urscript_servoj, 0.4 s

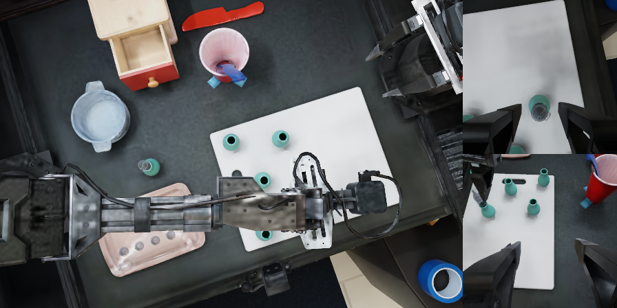R joints 6 -68 59 -2 49 2, -15 -263 219, -5 76 -65, 100 7 0, 61. L joints -18 39 -32 3 60 -9, -179 -122 109, -7 -38 -92, -98 18 0, 43. Camera -106 25 753, 8 -3 -100, -32 -95 0
servoj([0.1026, -1.1901, 1.0316, -0.0283, 0.8587, 0.0376]) # right
rq_move(0) # right
servoj([-0.3074, 0.6741, -0.5628, 0.0519, 1.0457, -0.1590]) # left
rq_move(76) # left

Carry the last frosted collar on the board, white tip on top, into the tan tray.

servoj([-0.3080, 0.6981, -0.5205, 0.0579, 1.0042, -0.1702]) # left
rq_move(74) # left
